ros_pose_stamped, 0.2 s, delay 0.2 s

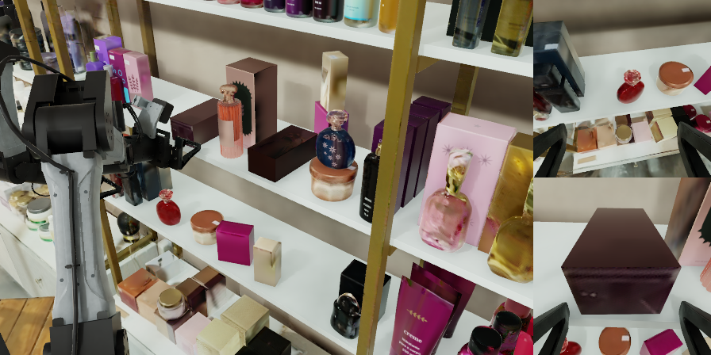R 453 112 12, 97 1 -25, 2 -100 3, 96. L 364 301 -120, 85 -14 -51, -16 -99 0, 98. Camera -127 -621 487, 65 54 -53, 64 -77 -1
right_pose: {position: {x: 0.4526, y: 0.1122, z: 0.0124}, orientation: {x: 0.789, y: 0.017, z: 0.614, w: 0.004}}
right_gripper: {position: 0.0957}
left_pose: {position: {x: 0.3644, y: 0.3011, z: -0.1199}, orientation: {x: 0.867, y: -0.067, z: 0.492, w: 0.041}}
left_gripper: {position: 0.0981}

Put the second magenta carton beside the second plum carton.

right_pose: {position: {x: 0.3861, y: 0.1101, z: 0.0368}, orientation: {x: 0.790, y: 0.033, z: 0.612, w: -0.022}}
right_gripper: {position: 0.0982}
left_pose: {position: {x: 0.3644, y: 0.3010, z: -0.1198}, orientation: {x: 0.867, y: -0.067, z: 0.492, w: 0.041}}
left_gripper: {position: 0.0982}
